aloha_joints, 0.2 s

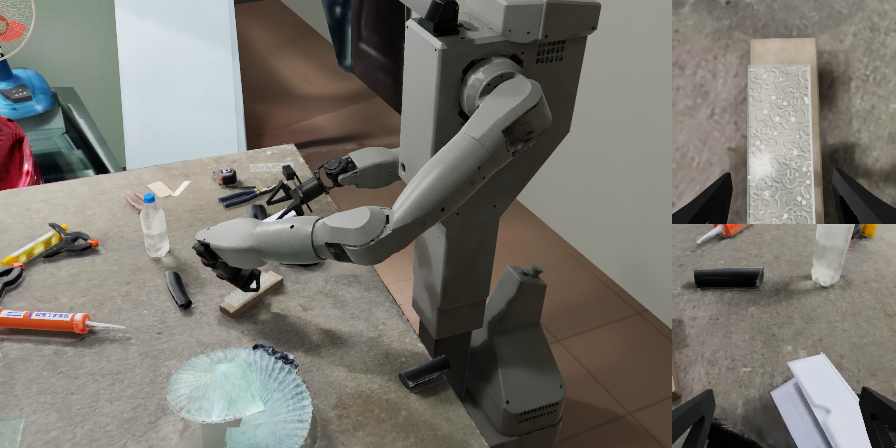R joints 32 -4 -3 125 -4 -27 0, 437 -247 125, 91 1 -41, 1 -100 2, 89. L joints 63 15 -89 -56 6 -24 80, 570 -48 51, -44 -25 -86, -49 87 0, 61. Camera 874 1507 1312, -27 -78 -56, -94 33 0
[1.095, 0.265, -1.561, -0.985, 0.104, -0.412, 1.394, 0.68, 0.555, -0.076, -0.054, 2.177, -0.067, -0.478, 0.008, 0.99]

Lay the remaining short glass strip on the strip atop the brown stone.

[1.129, 0.280, -1.539, -0.988, 0.129, -0.409, 1.430, 0.70, 0.552, -0.075, -0.052, 2.180, -0.066, -0.484, 0.007, 0.99]
